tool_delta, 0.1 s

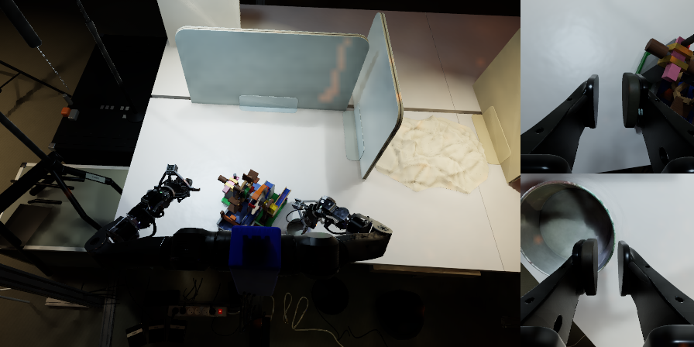R 194 1197 447, -23 96 13, 51 0 86, 18. L -264 1039 530, 21 72 66, 98 -17 -13, 21. Camera 1278, 1 88 48, 100 -1 0

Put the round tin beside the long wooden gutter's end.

R498502508500500501499 L500500500500500500501
